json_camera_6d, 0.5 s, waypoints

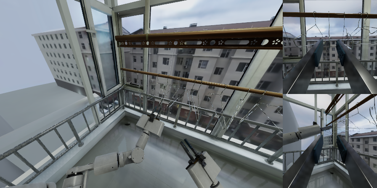R 252 286 525, -49 -73 48, 84 -25 47, 28. L 119 107 651, 47 -69 55, 87 25 -42, 28. Base. Camera 470, 0 -88 -47
{"right": {"position": [0.252, 0.286, 0.525], "rotation": [0.223, -0.633, -0.741, 0.844, -0.255, 0.471], "gripper": 0.028}, "left": {"position": [0.119, 0.107, 0.651], "rotation": [-0.152, -0.675, -0.722, 0.872, 0.253, -0.420], "gripper": 0.028}, "base": [0.000, 0.000, 0.000]}

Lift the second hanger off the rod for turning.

{"right": {"position": [0.166, 0.226, 0.577], "rotation": [0.159, -0.636, -0.755, 0.915, -0.192, 0.354], "gripper": 0.028}, "left": {"position": [0.032, 0.157, 0.626], "rotation": [-0.145, -0.679, -0.720, 0.870, 0.259, -0.419], "gripper": 0.028}, "base": [0.000, 0.000, -0.001]}
